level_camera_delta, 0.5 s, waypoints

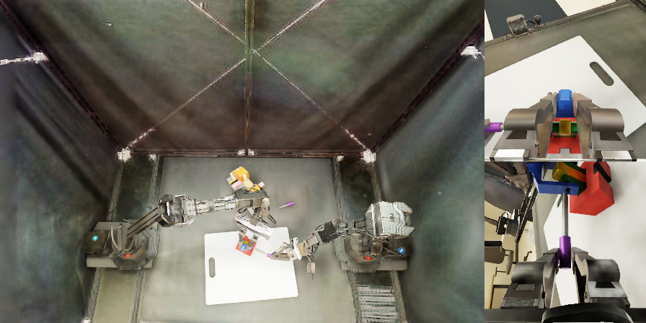R 121 1170 157, -87 38 -31, 21 86 46, 13. L 5 1119 185, -31 70 -64, -90 0 44, 16. Camera 1247, 0 90 44, 100 0 0

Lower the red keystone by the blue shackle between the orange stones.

R489503506500500499498 L500500500500500500484
